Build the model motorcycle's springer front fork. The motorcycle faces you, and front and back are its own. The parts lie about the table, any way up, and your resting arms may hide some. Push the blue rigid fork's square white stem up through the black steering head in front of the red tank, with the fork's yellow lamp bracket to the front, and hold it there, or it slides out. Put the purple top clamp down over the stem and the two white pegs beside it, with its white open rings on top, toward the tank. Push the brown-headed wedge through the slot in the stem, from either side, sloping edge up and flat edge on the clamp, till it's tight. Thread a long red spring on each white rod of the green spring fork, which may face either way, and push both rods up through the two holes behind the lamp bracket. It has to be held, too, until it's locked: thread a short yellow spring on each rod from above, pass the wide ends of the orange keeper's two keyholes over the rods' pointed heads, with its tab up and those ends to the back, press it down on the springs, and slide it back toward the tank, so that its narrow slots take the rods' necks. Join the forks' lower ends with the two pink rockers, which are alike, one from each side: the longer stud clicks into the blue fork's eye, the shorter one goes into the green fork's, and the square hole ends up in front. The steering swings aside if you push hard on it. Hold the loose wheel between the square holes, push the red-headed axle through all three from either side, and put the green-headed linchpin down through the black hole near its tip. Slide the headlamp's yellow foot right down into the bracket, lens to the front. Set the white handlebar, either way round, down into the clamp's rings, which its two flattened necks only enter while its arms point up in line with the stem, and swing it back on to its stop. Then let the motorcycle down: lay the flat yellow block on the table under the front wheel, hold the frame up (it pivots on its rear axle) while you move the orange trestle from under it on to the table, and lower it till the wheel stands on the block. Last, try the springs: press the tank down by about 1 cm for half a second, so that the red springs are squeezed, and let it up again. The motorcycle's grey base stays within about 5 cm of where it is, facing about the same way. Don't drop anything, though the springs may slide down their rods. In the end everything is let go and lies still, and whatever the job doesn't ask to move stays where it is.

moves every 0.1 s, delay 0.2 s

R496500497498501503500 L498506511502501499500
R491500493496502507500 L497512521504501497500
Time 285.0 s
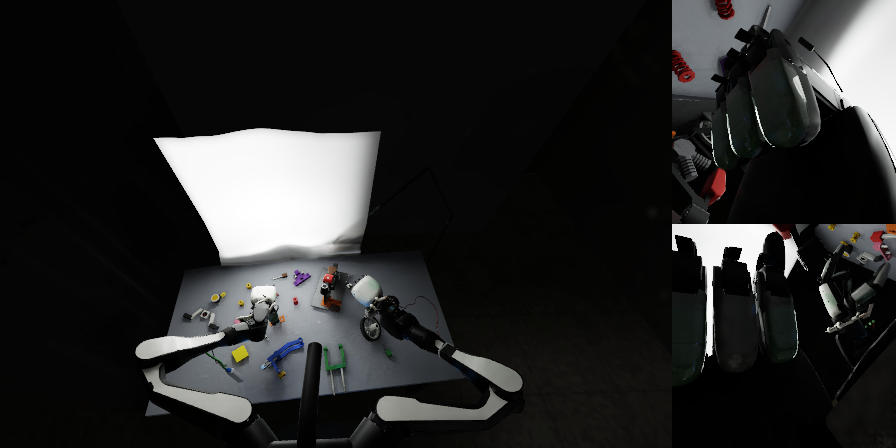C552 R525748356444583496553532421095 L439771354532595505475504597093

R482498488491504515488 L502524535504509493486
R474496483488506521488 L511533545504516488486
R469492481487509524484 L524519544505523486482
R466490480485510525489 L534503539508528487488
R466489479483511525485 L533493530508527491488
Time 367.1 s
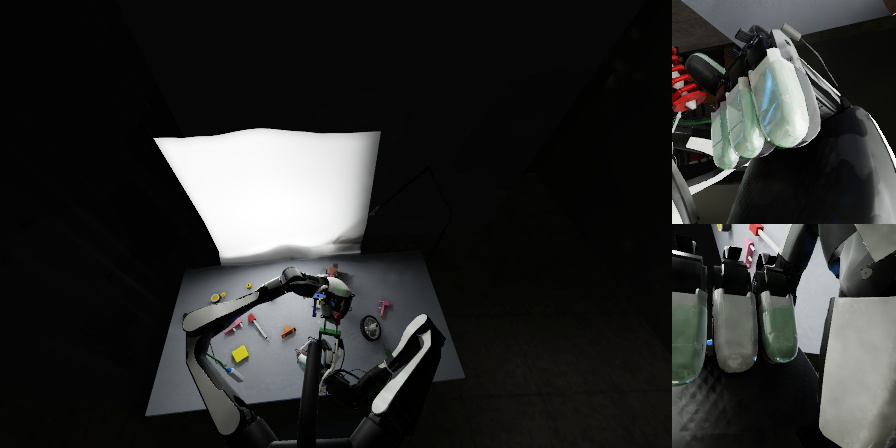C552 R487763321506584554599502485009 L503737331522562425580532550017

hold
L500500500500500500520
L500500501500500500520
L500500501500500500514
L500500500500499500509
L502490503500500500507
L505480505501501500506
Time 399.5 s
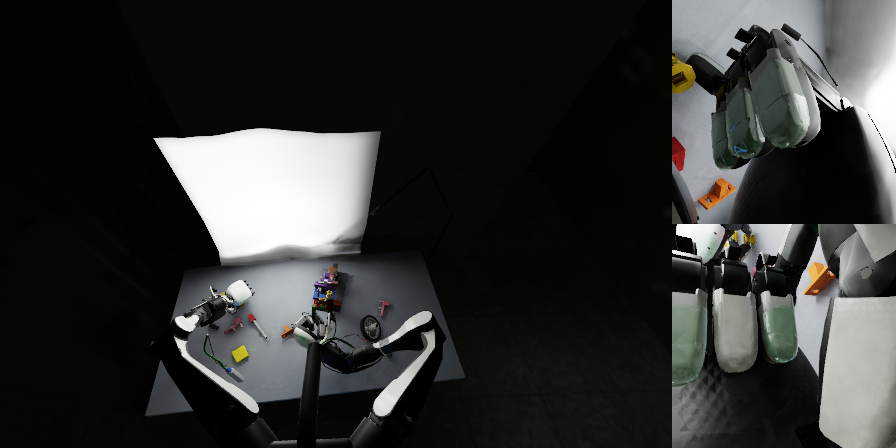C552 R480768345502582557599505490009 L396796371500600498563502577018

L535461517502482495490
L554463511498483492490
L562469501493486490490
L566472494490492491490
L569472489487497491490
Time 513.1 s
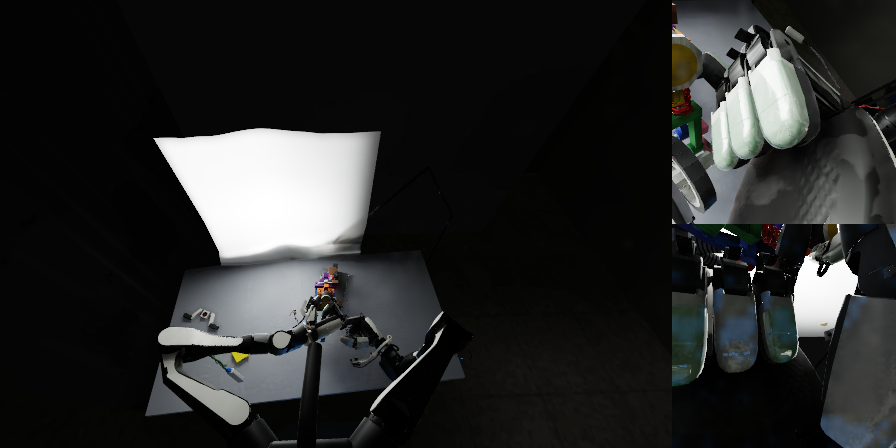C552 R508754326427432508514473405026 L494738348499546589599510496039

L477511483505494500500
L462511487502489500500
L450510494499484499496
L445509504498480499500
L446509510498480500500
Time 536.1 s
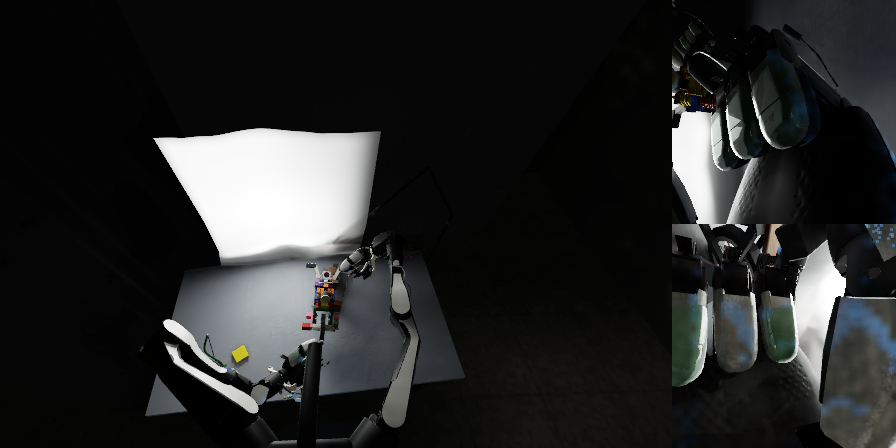C552 R509744386401489497512404473014 L487735311551457575542588522023

R504499504501501500517 L489516514497500505500
R503500504501501500513 L477527523489495505500
R503500507501503500509 L469535528481490504500
R507501505501503500507 L467535524478487502500
R511502503501503499505 L466532520477486500500
R512503500501503499505 L467529514477485498505
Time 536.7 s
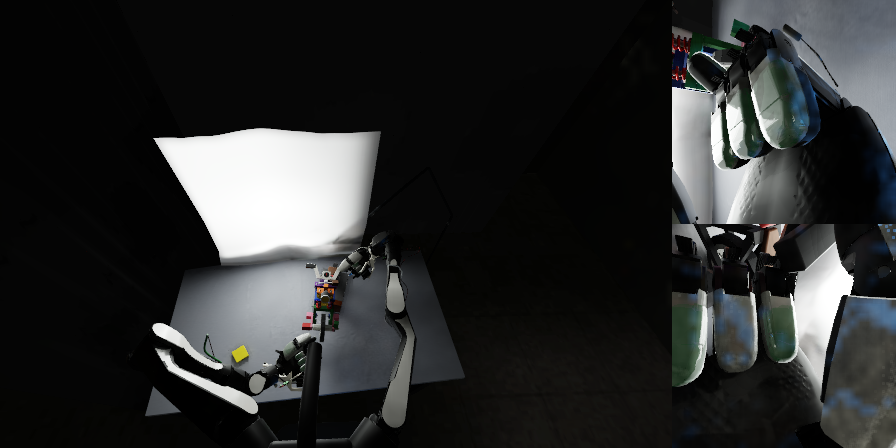C552 R508743384401488494514404474022 L479746319545476586537593506023

R512503498502504499505 L467527512478484498505
R516504495503503499505 L468526508479483498507
R518504493503503499500 L468524505479482498506
R516504496502504499500 L468523501479482497508
R515503498502504499500 L467523499479480497507
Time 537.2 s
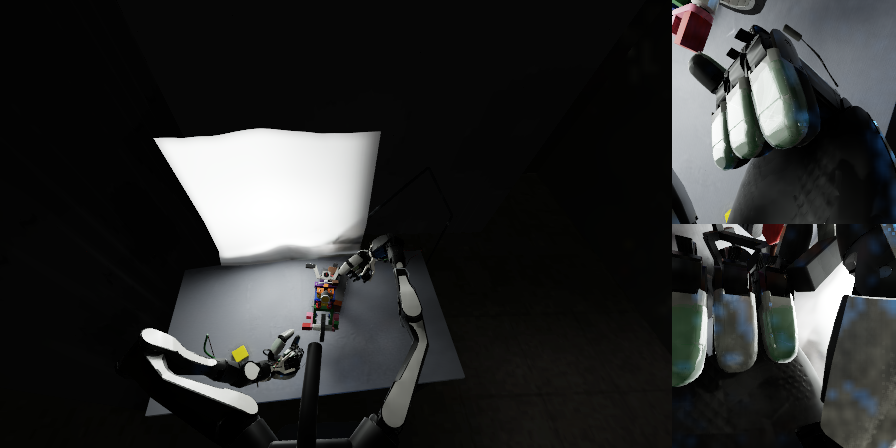C552 R508744380401487493514404475023 L463761325518514597543588480024

R512502502502504499500 L466523496479480497509
R509501505502504500500 L464524492477477496508
R508501507502504500500 L465521489478477497509
R508501508502504499500 L466518488479476497507
R507501508502503499500 L469515486479475496508
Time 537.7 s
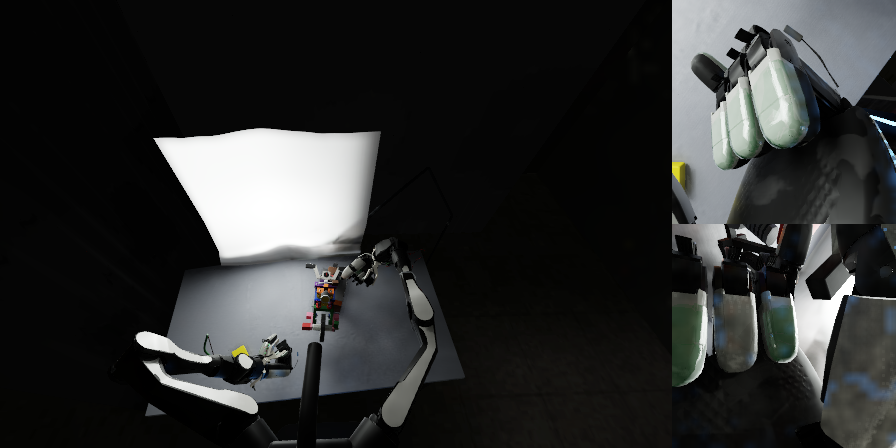C552 R511745377401488494514404475023 L447773322485551585560573467030

R506501507502503500500 L471514485479475495508
R505500505501503500500 L473511484479475495509
R504500503 L474508484480475495508
R502500502 L478505485482476495509
L479503484481474495508
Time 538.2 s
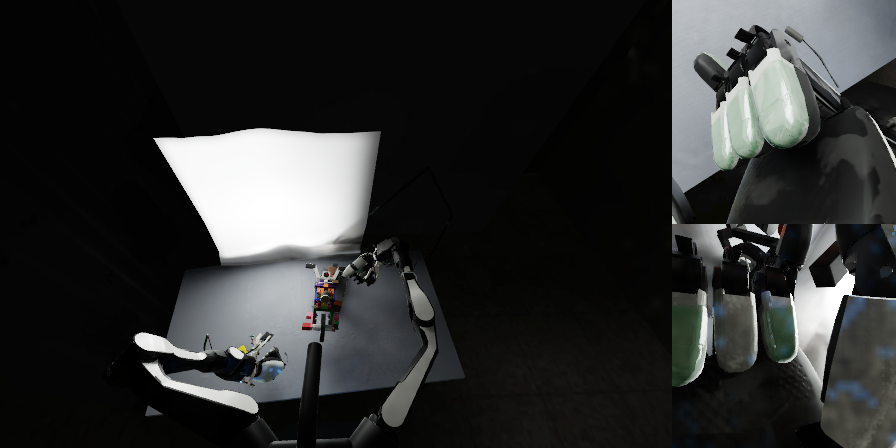C552 R512745379401488497513404474023 L432780314460580545580555475035

L482500486482473494510
L483498489483474493509
L485496492483472493511
L486493496484472493509
L486490504487473491511
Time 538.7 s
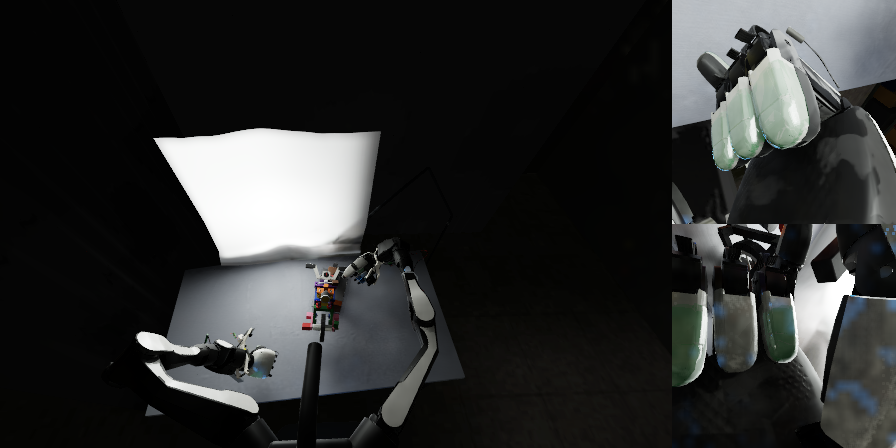C552 R512745379401488497512404474023 L424781306460591495592540500041

L485488509488472490510
L483487520490471489514
L481486529492472488512
L473488542496476487518
L467490551500480487515
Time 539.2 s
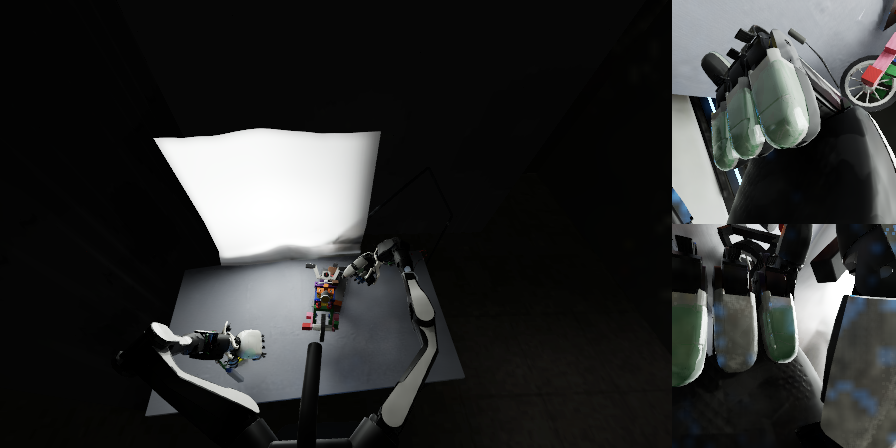C552 R512745379401488497512404473023 L418776309489590459588528538051

L462506548504489486512
L461521540506496485508
L474535511502500487506
L488542490500502489505
L499533483498502492505
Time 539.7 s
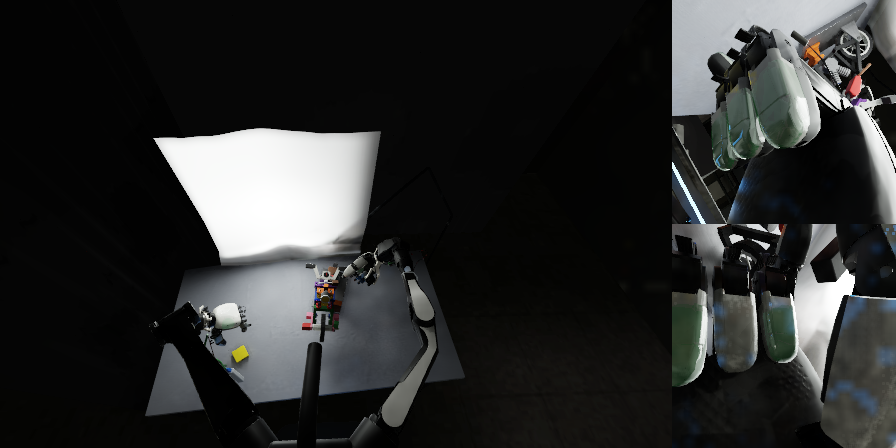C552 R512745379401488497512404473023 L402776330520590462581506558063

L503523488498500496505
L503509496
L501502499
hold
hold
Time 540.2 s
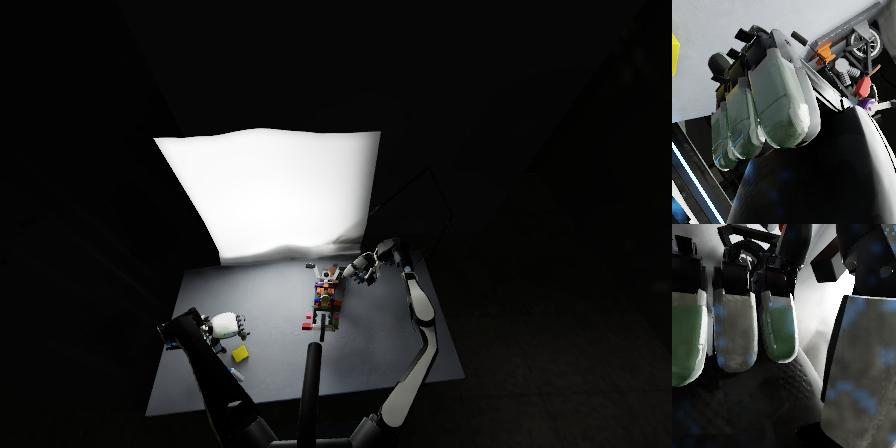C552 R512745379401488497512404473023 L401788325528587460582500557064

L503508498
L505513495
L505512494
L505511493
L505511495
L505510495
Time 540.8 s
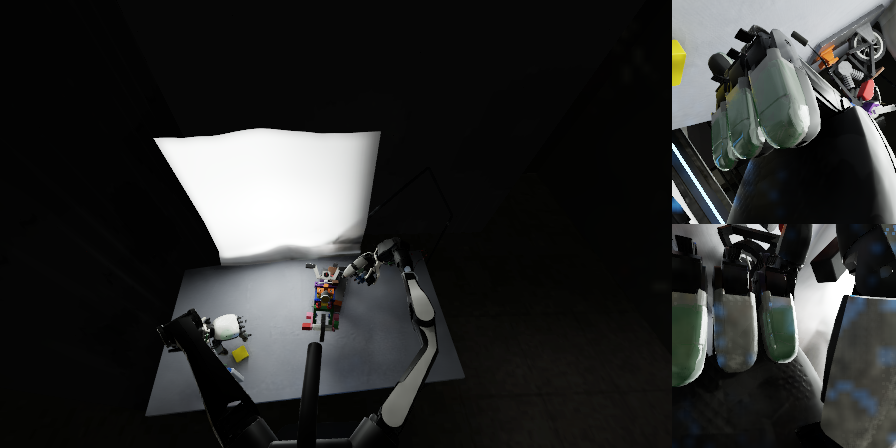C552 R512745379401488497512404473023 L402791325527588461582500557064

L504507496500499499500
L503506497
L503507496
L504508496
L503508496
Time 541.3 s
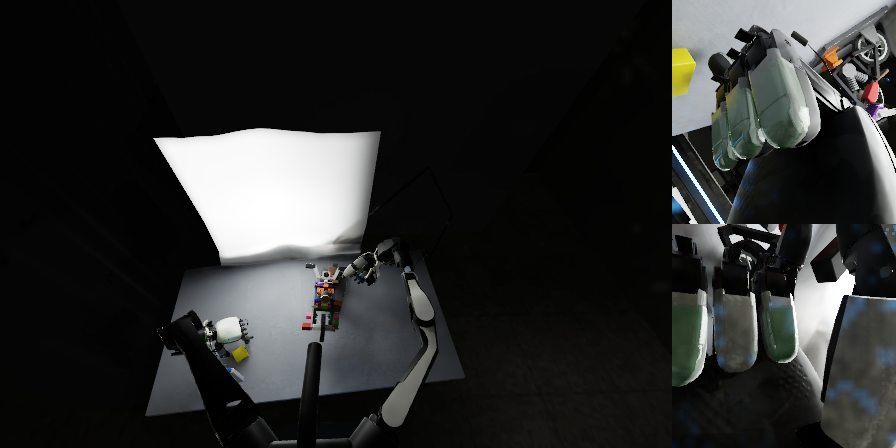C552 R512745379401488497512404473023 L403795324528588461582499557064

L502505498500500500460
L502503498500500500460
L503502501501499499460
L504502502501498498460
L504502502501498498460
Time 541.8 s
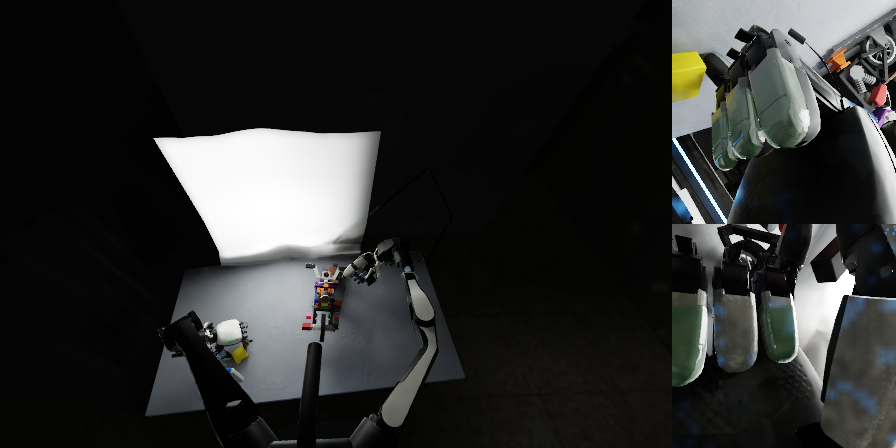C552 R512745379401488497512404473023 L403796322526588460583501556050

L505502502501499499460
L505502502
L504502502
L504502502
L505502502
